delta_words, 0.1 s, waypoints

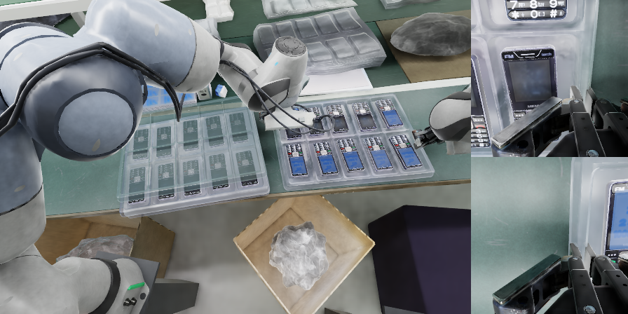R 525 686 384, -1 100 9, -100 -1 -5, 10. L 87 686 481, -1 100 8, -100 -1 -6, 10. Camera 705, -8 88 47, 100 9 0

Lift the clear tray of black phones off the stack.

R right 1 down 1 near 1 tipaway 0 close 10 L right 1 down 2 away 3 tipaway 0 close 10
